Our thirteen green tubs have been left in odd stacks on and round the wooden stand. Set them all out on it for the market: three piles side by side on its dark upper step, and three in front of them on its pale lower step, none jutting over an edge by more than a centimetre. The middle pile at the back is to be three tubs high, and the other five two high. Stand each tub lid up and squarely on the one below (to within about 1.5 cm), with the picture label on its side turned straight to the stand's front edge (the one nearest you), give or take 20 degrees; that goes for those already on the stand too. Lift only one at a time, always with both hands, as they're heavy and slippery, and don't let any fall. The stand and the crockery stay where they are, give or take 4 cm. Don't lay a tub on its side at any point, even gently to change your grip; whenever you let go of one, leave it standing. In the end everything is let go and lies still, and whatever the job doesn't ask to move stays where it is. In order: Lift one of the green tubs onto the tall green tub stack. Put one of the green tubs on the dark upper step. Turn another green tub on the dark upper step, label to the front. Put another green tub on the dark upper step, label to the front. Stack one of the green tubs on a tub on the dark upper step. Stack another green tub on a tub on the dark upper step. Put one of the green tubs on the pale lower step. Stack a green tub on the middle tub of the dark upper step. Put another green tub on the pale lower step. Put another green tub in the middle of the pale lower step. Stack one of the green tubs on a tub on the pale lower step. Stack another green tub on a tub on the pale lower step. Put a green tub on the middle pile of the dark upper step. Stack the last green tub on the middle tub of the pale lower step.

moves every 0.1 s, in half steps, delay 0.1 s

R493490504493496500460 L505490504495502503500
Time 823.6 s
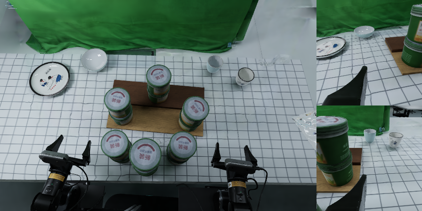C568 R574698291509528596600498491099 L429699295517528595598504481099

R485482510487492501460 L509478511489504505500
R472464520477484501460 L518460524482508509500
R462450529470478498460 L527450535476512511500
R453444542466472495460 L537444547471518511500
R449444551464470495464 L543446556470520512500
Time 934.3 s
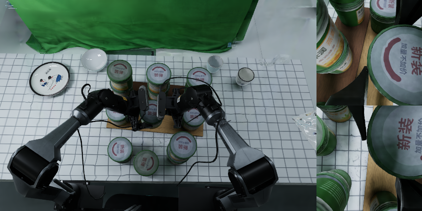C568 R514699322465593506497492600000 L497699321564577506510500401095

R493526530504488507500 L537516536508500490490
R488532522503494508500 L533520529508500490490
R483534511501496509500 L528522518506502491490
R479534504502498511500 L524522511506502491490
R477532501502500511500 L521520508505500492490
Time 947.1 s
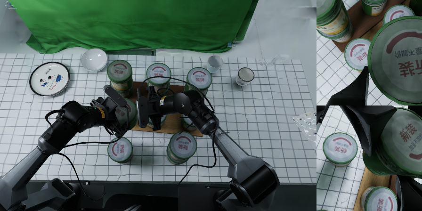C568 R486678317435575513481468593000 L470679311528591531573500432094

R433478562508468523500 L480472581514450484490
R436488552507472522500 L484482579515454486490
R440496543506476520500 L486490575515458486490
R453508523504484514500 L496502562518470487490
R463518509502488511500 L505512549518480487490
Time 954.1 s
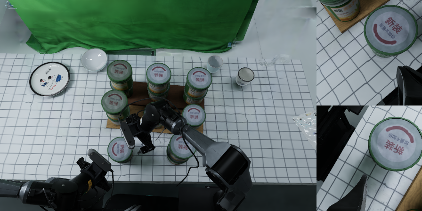C568 R482707296460589477452501588097 L458706272527586544577509436000

hold
R494512499 L501512502503500498500
R488526496 L503526505508500497500
R483538492 L504538507510500494500
R478542488499500498500 L507542507509500492500
R474538486 L509546506508500495500
R470532483 L509546506508500495500
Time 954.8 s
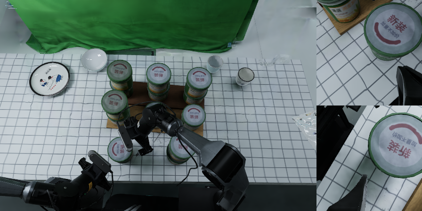C568 R479713295462590478451501587097 L459712274531582549577509436000

R468526483 L509542506507500496500
R465522482 L509538506505500497500
R465516482 L508526509506500498500
R466510484 L509518511
R474502488499502503491 L506510513
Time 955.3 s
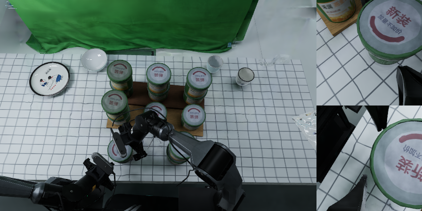C568 R474720291463590477450501587097 L461719275535578552576509435000

R482494490499502503491 L504506514
R485488484498498504460 L502500511503496501500
R482484476496496505460 L503498508
R481476477496496505460 L503492508
R477470479498496508460 L504488510504498500500
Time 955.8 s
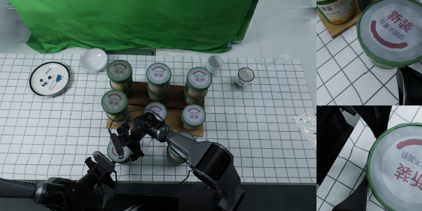C568 R472721291462590479451500587091 L462720276535578552576508436000

R477454479498496508460 L504472510
R476436477496496509490 L504456507
R482414478496500509490 L506436513507500500500
R488398481496502509490 L508422516509502499500
R504384488498510511490 L521410525511510498500
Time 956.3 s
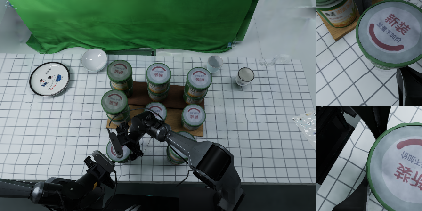C568 R472716291463590479452500588091 L462714276535578552575510435000

R518378495498518511490 L531402535512514497500
R530380502496526512490 L544402543514520496500
R538386507496530512490 L550404549514522496500
R542394507496532512490 L557410549514526496500
R545402507495532510490 L562416549512526497500
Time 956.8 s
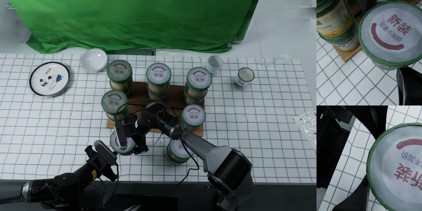C568 R480700297458590488470498595091 L468698284540574553568514428000

R546410509496534509490 L564422549512528497500
R547418511496534509490 L566428553511528495500
R547422515498536511490 L570432555513528494500
R550426518499536510490 L571434557512528493500
R549430521499536510490 L574436560514528491500
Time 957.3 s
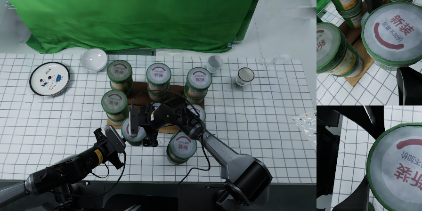C568 R491691302456590497493500600091 L476688293546574550556520420000

R550432523500538512490 L575438562514530491500
R549434526500540512490 L577444562514530491500
R550434527503542512490 L579444566512530490500
R553438531503544512490 L581448565512532490500
R554440532506546513490 L582450566512534490500
